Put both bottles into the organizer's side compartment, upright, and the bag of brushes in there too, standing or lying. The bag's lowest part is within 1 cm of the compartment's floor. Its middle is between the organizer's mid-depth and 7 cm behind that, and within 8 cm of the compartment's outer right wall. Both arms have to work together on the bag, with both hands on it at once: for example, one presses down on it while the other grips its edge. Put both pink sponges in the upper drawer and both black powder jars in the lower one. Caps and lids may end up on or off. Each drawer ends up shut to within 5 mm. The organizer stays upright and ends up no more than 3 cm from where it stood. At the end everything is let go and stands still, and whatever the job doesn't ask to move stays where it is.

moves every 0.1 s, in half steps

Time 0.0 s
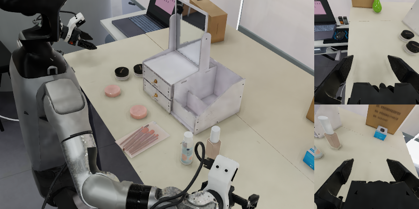C540 R546658363567544560572481434080e470636347 L440665541581554523531494405080e406630485

R480506516490492492474 L507502483500508500460
R460510535478486486474 L514504467499516502460
R438512559466474474487 L532498438500530500460
R428510572458468468500 L546492420501540498460
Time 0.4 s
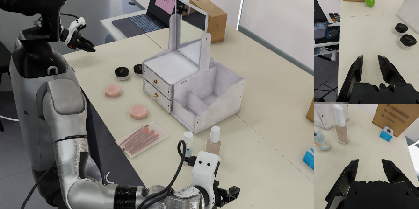C540 R538661368564548560576466445055e463638345 L441668534580558513520494402024e402632482

R419512581454464463500 L558492395503554499467
R414512585454462463500 L564492380503562499485
R415512583457460462500 L564496368504566502500
R420512579459458463500 L562500363503566504500
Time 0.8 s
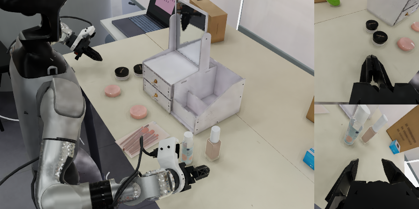C540 R524664380561551560576442472055e451638344 L450668516579560488488495401000e396635478

R425512570462456465500 L559500361503564504500
R428512563466452467500 L553502358503562504500
R436510554472448468500 L544502358504556505500
R440508547475444470500 L538502357504552505500
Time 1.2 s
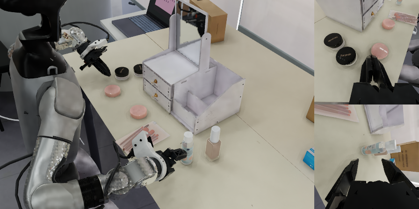C540 R513665391554552566565424507055e447637343 L460669491567562460451496413000e395635477

R447506537480440471500 L532500355504548505500
R451506530482440474500 L529500356505544503500
R454506525486440476500 L529498356507542504500
R455504523490440476500 L526500357507542504500
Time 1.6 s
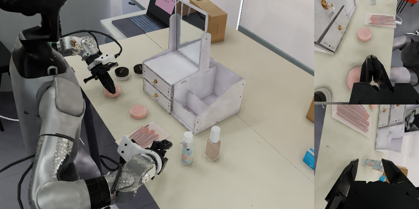C540 R504665398534553578537416540055e451633341 L467668462549566443426497433000e400637478

R456504521493438476500 L525504356506542506500
R455506519493438476500 L521506354506542506500
R455506519493440476500 L516508363506540506500
R454508518495440477500 L511512373507538508500
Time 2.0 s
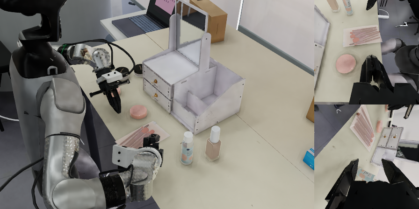C540 R498665402512552585504414552055e458633341 L472668437533568435411499455000e415642479

R455508516497440476500 L507512401505528507500
R455508516497440476500 L504510422506522506500
R459508512500448479500 L503508458504512505500
R465508510501454482500 L502502483
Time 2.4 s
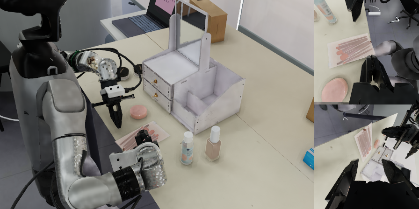C540 R491664406490551585472416547055e464635344 L473669425521571433406496467000e428645477

R477508505500472491500 L504502497
R488506500499488497500e506492497 L506496497
R494504499e499488493 L508496498
R496502503 L508494498
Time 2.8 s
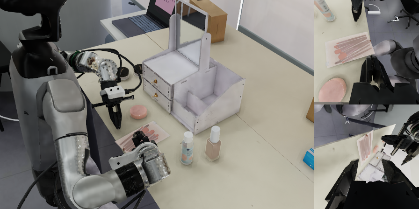C540 R489665405484553583465418545055e466635345 L472670425520572433406495467000e428645477

R497500505 L508494498
R498500504 L508494498
L508494498
L508494498
L508494498
L508494498
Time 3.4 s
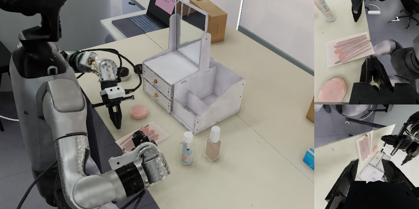C540 R489665406483553583465418545055e466635345 L472670425520572433406496467000e428645477

L508494498
L507494499
L507494499
L505496498
L505496498
L505494498
L505496498
L505496498
L505494498
L505496498
L505496498
L505494498
L505496498
L505496498
L505496498
R498514504499496502500 L513514498500498496500
R496530507497492505500 L521534495503496495500
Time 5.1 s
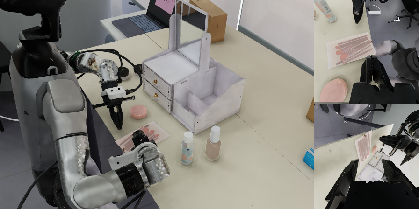C540 R489665407483551584466416543055e466636345 L473670424521572433406497466000e428645476

R496544507493490505500 L515548497
R495548504490490506500e522498510 L508548498
R491534509492492502500e515492502 L503530499
R489520512494496499500 L503512499
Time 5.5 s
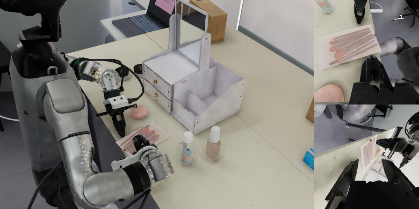C540 R488672409476552582467416544055e469637347 L475678424523572435406498465000e426647475

R485508519
R483506518
R480506519
R478506520
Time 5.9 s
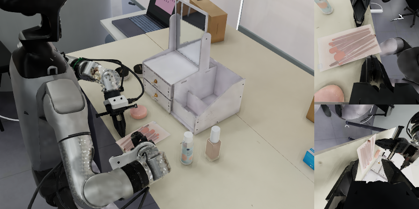C540 R486672412478553582465417544054e469638348 L475678424523572435406499465000e426647475

R474506522
R471506519
R481506510496498503460
R487506502497498501460
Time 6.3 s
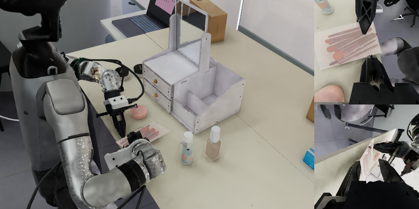C540 R483673415477554581466418546040e468640348 L475678424523572435406499465000e426647475

R494498503502498501461
R496496503501498498480
R499498502499498497495
hold
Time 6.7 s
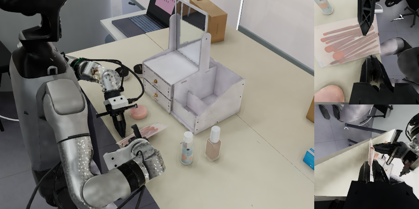C540 R482673415476553581467417545005e468640348 L475678424524572435406499465000e426647475

hold
hold
L501502498
L502502496
L503502495
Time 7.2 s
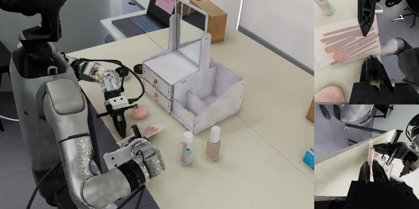C540 R482673415476554581466417545004e468640348 L476678424524572435406499465000e426647475

L503502495
L505502496
L506502494
L505502496
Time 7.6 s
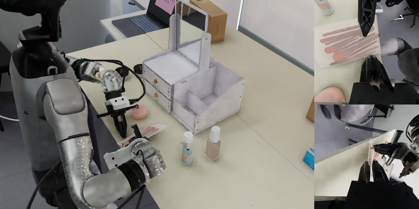C540 R483673415477554581465418545004e468639348 L476678423523572435406498465000e427647474

L504502497
L504500497
L504500497
L504500497
L504500497
hold
R496500503 L504500497
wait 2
L504500497
L504500497
L504500497
L496474511
L486448525
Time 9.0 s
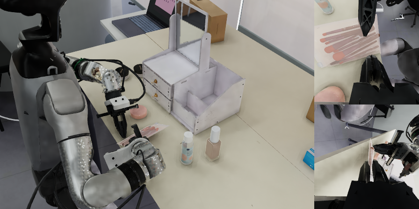C540 R483672415477554581465418545004e468639348 L476677425524573436407498464000e427647475

R504476493 L497440563498486499540
R511454483501500503497 L519442590497474496540
R526428487507514513497 L536456616499460497540
R531418497512526525497 L543462624499454497540
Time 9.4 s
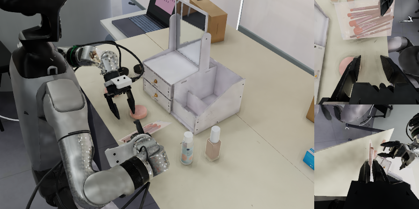C540 R484667413477555580467418546004e470635346 L477670439532574441413499450045e423642480

R544416508518540537497 L539470606499460497535
R553418516523548545497 L531474584499468497519
R557420518525552550497 L519480545499484497505
R558422519527552551497 L510484519499492497500
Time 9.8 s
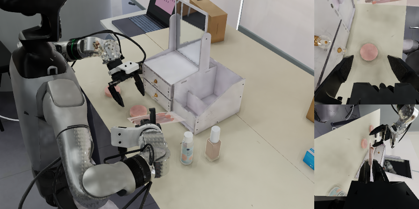C540 R493652415489540591505409540004e471626343 L482668455543575450426498433079e420640482

R558424523528550552497 L506486506
R556424526529548550497 L505486503
R557430529529548550497 L504486500
R555434533530548549497 L504486500
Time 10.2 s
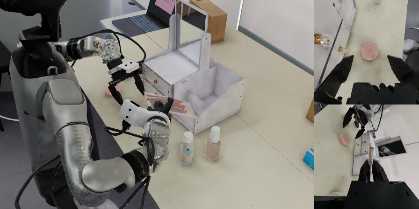C540 R502640420507523597542411518004e471623342 L482668455544575451427498432079e420640482

R555440537531548547497 L504486500
R555442544531548547497 L504488500
R555448546532548545497 L504488500
R554458548531548547498 L504488500
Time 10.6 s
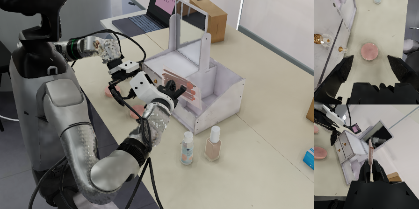C540 R510629429530507595565426485004e475626346 L482668455544575451427498432079e420640482

R555470544531548547498 L504488500
R556482543528546548498 L504488500
R561496538528546548498 L504488500
R563504535528546548498 L503492499
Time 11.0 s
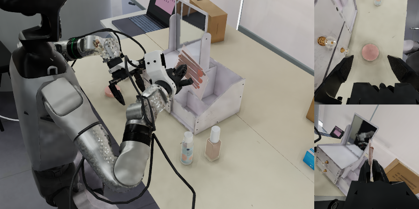C540 R519623438553499585575454453004e483635358 L483667455545574450427499432079e420640482

R568514531529546546498 L501496498
R573520524529546546498
R574520523533544543498
R575518521535544540498
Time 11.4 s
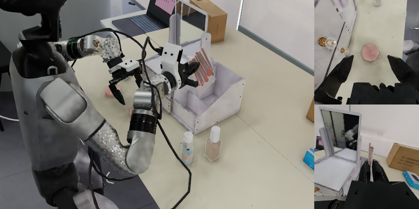C540 R529626445572502570569488429004e486644375 L483666455545574450426499432079e420640482

R566514516533540532498
R558506511529536525498
R537498502517524511498
R521490495506514501498
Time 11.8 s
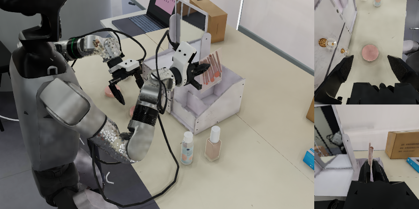C540 R537630448582506557557509418004e484647385 L483666455545574450426499432079e420640482

R511488492502506496498
R506484497503504495498
R504486497503504495498
R504486497503504495498
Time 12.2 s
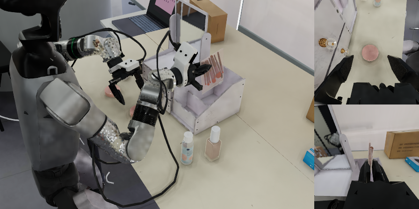C540 R537629448582505556556510418004e484647385 L483666455545574450426499432079e420640482

R504486497501502494498
R503488499
R504488497
R504488497
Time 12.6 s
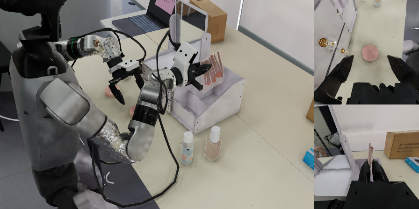C540 R537629448582505557556510418004e484647385 L483666455545574450426499432079e420640482

R504488497
R504488497
R504488497
R503488499
R503490499
R503490499
R503490499
R503490499
R503490499
